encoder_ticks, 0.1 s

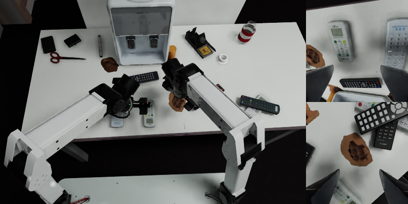R joints 26 113 95 -64 11 75, 375 -144 106, 21 -10 -97, -74 -67 -9, 72. L joints -37 103 80 -47 -1 -34, 324 47 117, 27 -23 -94, 11 97 -21, 76. Camera -3 -4 893, 41 -4 -91, -3 -100 3
2347,3338,3133,1315,2171,2899,72,1631,3216,2963,1519,2033,1664,76

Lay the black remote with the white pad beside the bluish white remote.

2217,3412,3252,1176,2104,3106,73,1596,3434,3250,1291,2029,1583,75
